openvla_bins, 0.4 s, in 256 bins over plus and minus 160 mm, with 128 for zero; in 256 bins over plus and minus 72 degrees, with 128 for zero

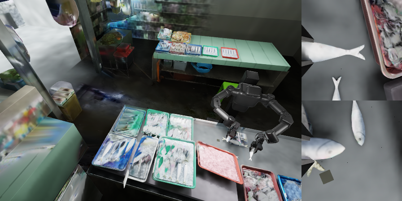R 949 453 1784, -9 79 61, -78 -44 45, 29. L 1143 574 1657, -16 86 48, -86 -36 36, 29. Camera 1717, 0 -71 -71

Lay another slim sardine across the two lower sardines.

191 122 161 128 106 105 57 128 128 128 128 128 128 59
